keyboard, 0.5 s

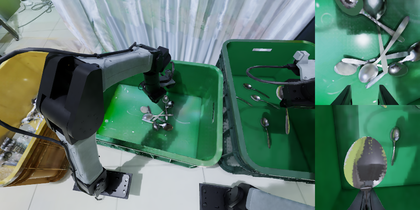R 359 355 183, 10 98 18, 99 -7 -13, 5. L -43 511 306, 0 100 -1, 59 0 -81, 28. Camera 653, -5 88 47, 100 6 0

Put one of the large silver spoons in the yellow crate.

R> d48 f103 w12 k1 q1 l1 x5 L> d60 f19 s17 i2 e28 l1 z10
